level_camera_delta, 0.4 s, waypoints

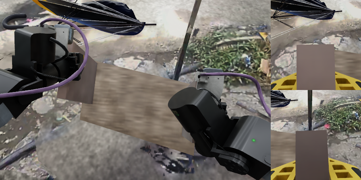R 152 451 281, 13 49 86, 99 -3 -13, 24. L -184 432 396, 13 55 82, 99 -3 -13, 24. Camera 704, -1 83 55, 100 2 0

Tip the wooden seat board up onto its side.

R491463502497500501476 L492466501496499501476
